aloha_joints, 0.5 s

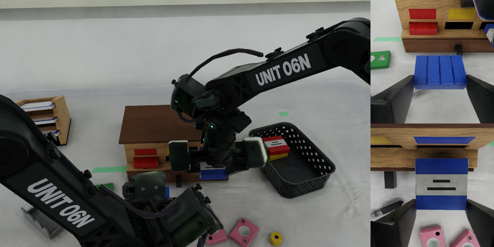R joints 42 123 82 -41 8 41, 326 -54 77, 20 0 -98, 1 -100 0, 55. L joints -68 109 37 13 -52 -52, 248 69 88, 84 0 -54, -1 -100 0, 55. Camera -105 30 561, 78 -4 -62, -5 -100 0
[-1.184, 1.902, 0.642, 0.222, -0.900, -0.906, 0.66, 0.724, 2.146, 1.434, -0.715, 0.145, 0.722, 0.66]

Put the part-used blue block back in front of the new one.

[-1.184, 1.901, 0.642, 0.222, -0.900, -0.906, 0.52, 0.702, 2.194, 1.476, -0.709, 0.140, 0.704, 0.52]
